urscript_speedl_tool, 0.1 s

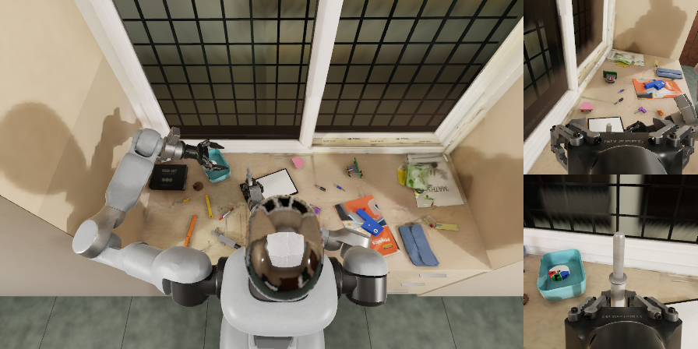R -78 1177 666, -20 50 84, 98 1 22, 20. L -156 965 642, 85 51 14, 21 -8 -97, 102. Camera 1309, -2 86 50, 100 2 0

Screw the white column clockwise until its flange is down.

speedl(in_tool([0.000, 0.000, 0.000, 0.00, 0.00, 0.00]), a=5) # right
rq_move(216) # right
speedl(in_tool([0.000, 0.000, 0.000, 0.00, 0.00, 0.00]), a=5) # left
rq_move(0) # left
